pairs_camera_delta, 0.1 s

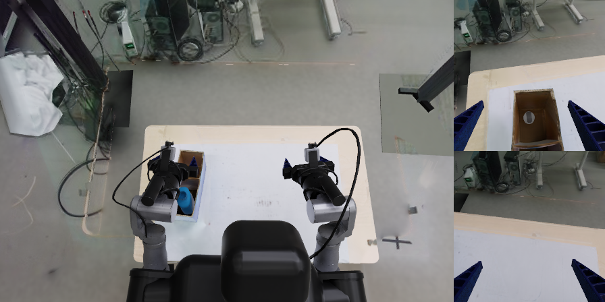R 260 24 1149, -12 -54 83, 99 -15 5, 103. L -169 19 1159, 15 -55 82, 99 15 -8, 103. Camera 1389, -1 -35 -94

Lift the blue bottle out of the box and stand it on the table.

L: position x=+0 y=+11 z=+0 rotation rx=-1.8 ry=+0.0 rz=+1.0 grip=-11
